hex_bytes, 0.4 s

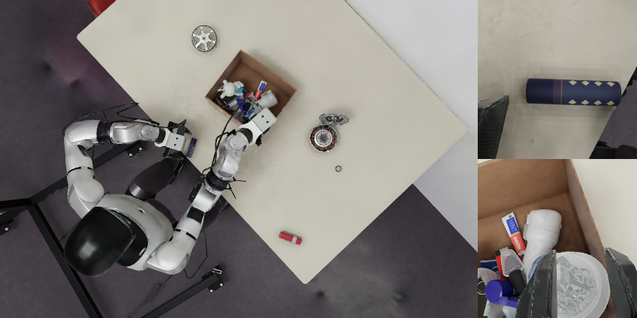R 78 1029 168, 58 60 55, 64 7 -76, 31. L -179 1136 97, 60 77 -22, -32 -2 -95, 80. Camera 1186, 0 100 5, 100 0 0

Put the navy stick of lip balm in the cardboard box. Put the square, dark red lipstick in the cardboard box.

78FA337FC6A97F58D07F27F37F782C800800800077
